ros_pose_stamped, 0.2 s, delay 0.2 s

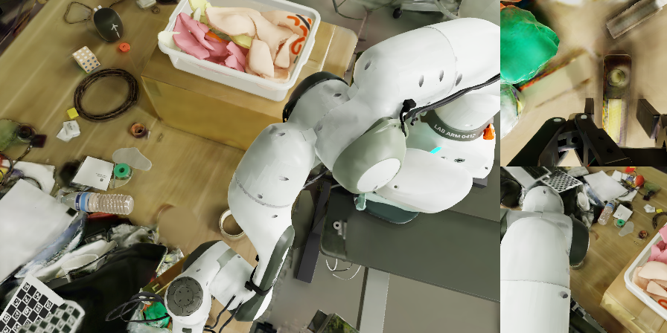R 429 548 14, 3 5 -100, -53 -84 -6, 46. Camera 293 519 1033, 12 -37 -92, -95 -31 0
pose: {position: {x: 0.4293, y: 0.5477, z: 0.0136}, orientation: {x: -0.960, y: 0.277, z: -0.009, w: 0.028}}
gripper: {position: 0.0464}

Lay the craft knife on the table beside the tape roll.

pose: {position: {x: 0.4277, y: 0.5469, z: 0.0146}, orientation: {x: -0.961, y: 0.277, z: -0.011, w: 0.026}}
gripper: {position: 0.0040}
